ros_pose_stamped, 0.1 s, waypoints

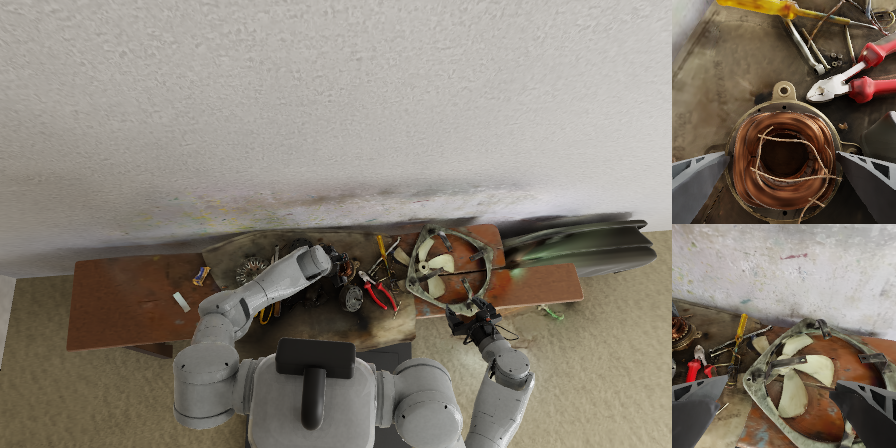R 246 -408 263, 74 30 -60, 36 -93 -2, 79. L 376 -32 65, 17 -39 -91, -91 -41 0, 79. Camera 62 -26 1494, 32 1 -95, 8 -100 1
right_pose: {position: {x: 0.2456, y: -0.4084, z: 0.2634}, orientation: {x: -0.879, y: -0.160, z: -0.439, w: 0.092}}
right_gripper: {position: 0.0788}
left_pose: {position: {x: 0.3760, y: -0.0323, z: 0.0650}, orientation: {x: 0.819, y: -0.531, z: 0.182, w: 0.120}}
left_gripper: {position: 0.0788}

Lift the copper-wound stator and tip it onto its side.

left_pose: {position: {x: 0.3758, y: -0.0323, z: 0.0643}, orientation: {x: 0.822, y: -0.526, z: 0.183, w: 0.120}}
